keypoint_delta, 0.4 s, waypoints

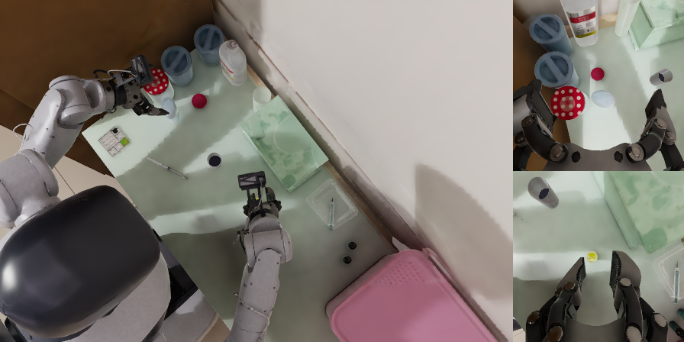R 15 1319 139, -6 81 59, 99 -4 16, 32. L -255 1249 416, 75 59 30, 37 1 -93, 121. Camera 1471, 0 99 16, 100 0 0

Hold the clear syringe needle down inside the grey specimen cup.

R416539571468518437449515482
